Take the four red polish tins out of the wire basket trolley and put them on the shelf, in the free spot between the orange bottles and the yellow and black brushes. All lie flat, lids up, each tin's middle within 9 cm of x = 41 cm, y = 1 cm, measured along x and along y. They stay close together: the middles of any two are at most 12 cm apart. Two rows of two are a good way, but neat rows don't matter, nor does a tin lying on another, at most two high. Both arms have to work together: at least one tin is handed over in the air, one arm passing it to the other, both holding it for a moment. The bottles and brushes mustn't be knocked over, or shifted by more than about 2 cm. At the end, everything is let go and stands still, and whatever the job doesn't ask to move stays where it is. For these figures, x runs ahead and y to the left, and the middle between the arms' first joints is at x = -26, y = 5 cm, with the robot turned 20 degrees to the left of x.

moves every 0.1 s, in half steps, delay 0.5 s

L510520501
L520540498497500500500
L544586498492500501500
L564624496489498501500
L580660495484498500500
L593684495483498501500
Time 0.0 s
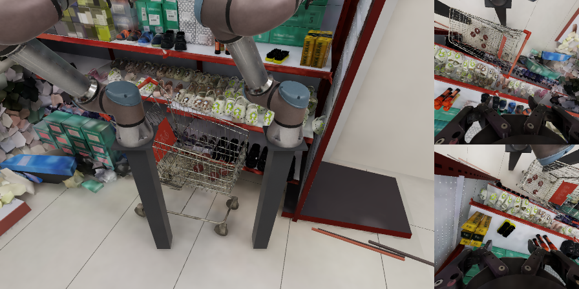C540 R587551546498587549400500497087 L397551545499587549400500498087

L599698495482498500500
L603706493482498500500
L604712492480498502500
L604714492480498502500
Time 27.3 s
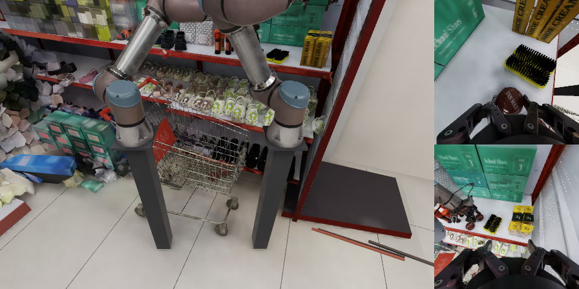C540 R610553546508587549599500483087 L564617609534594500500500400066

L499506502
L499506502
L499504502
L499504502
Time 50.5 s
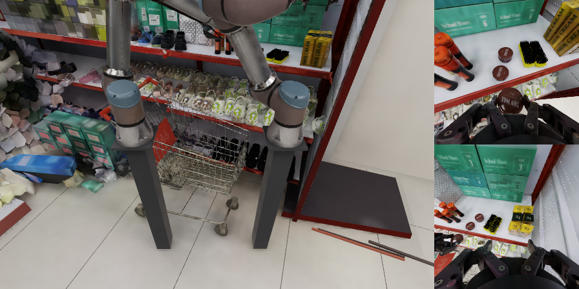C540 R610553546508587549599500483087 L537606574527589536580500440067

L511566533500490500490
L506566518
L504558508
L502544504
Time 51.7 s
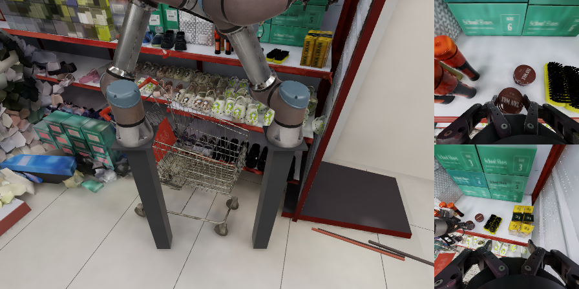C540 R610553546508587549599500483087 L545615596516589543594500466067

L500500500500500500521
L500498500500500500521
L500498500500500500521
L498478496500500500515
L496458492
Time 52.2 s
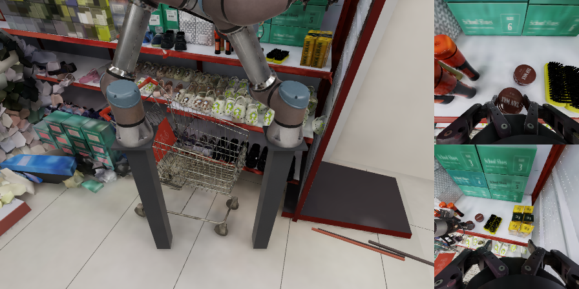C540 R610553546508587549599500483087 L545615597516589543594500466067

L491422479
L488390471
L473374448496500502500
L456366431490500502500
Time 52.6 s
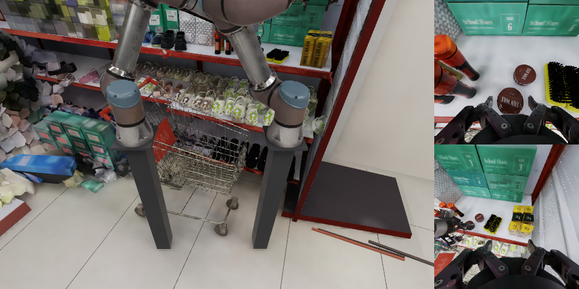C540 R610553546508587549599500483087 L545615597516589543594500466087

L441368415486500504500
L430372406483500504500
L432386410485500505500
L435400416485500505500
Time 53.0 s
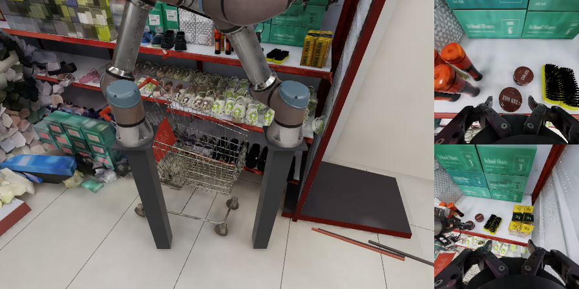C540 R610553546508587549599500483087 L544608595515589543594500466087

L448422432488500505500
L457440445489500504500
L473458464493500502500
L485472477
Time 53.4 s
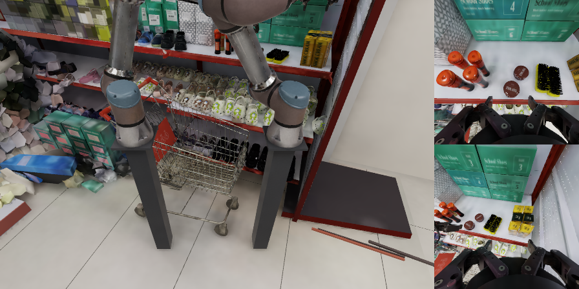C540 R610553546508587549599500483087 L538593586514591538594500466087

L493482486
L496488492
L500492494
L500492497
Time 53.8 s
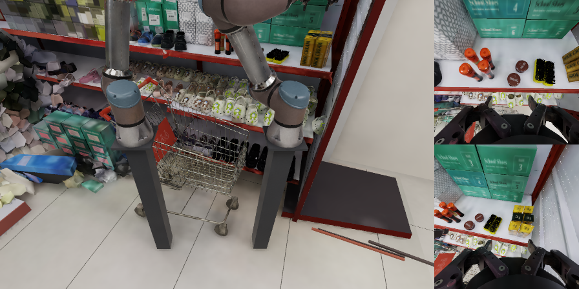C540 R610553546508587549599500483087 L531583577512594533594500466087

L500494497
L501494498
L501494498
L501494498
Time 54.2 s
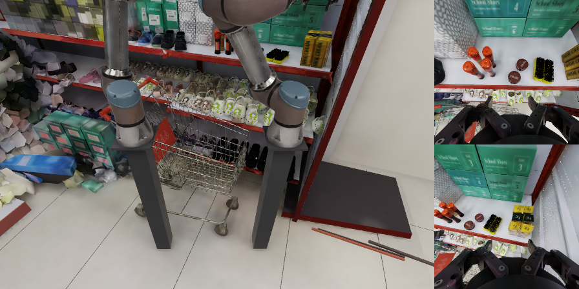C540 R610553546508587549599500483087 L529581576511594532594500466087

L501494498
L501494498
L501496498
L501496498
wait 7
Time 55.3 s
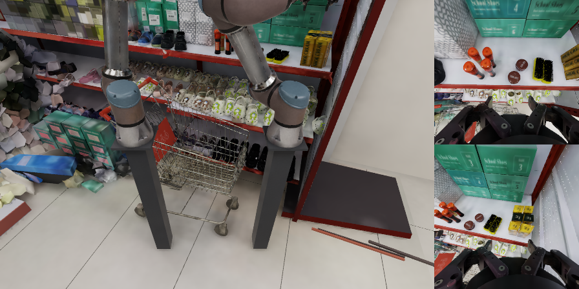C540 R610553546508587549599500483087 L529580575511594532594500466087

hold
hold
hold
hold
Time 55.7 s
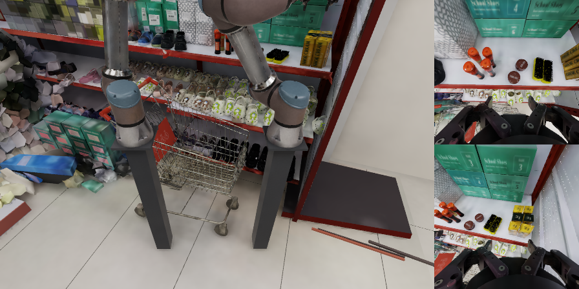C540 R610553546508587549599500483087 L529580575511594532594500466087

hold
hold
hold
hold
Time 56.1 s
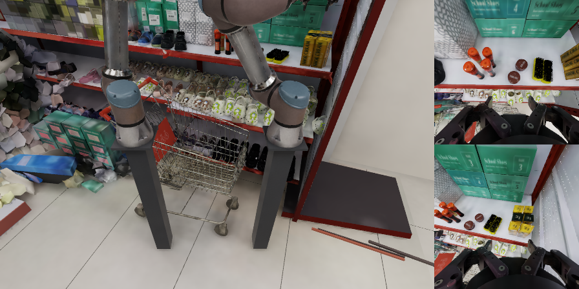C540 R610553546508587549599500483087 L529580575511594532594500466087

done
